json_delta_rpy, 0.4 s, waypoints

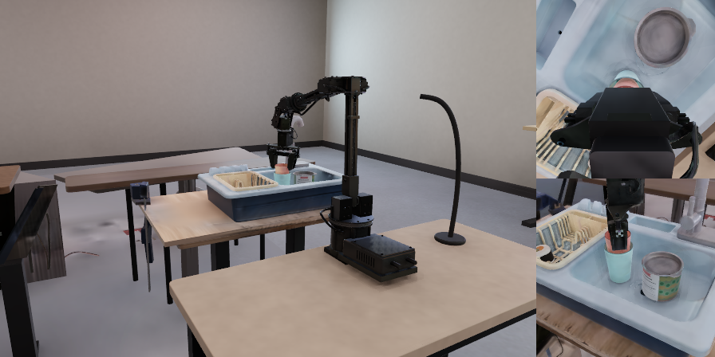R 318 -3 94, 3 0 -100, -81 -59 -2, 42. Camera -678 559 326, 86 -45 -23, -46 -89 0

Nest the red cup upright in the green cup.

{"arm": {"position": {"x": 0.3, "y": 0.6, "z": -8.5}, "rotation": {"roll": 0.0, "pitch": 1.5, "yaw": -0.2}, "grip": 1.00}}
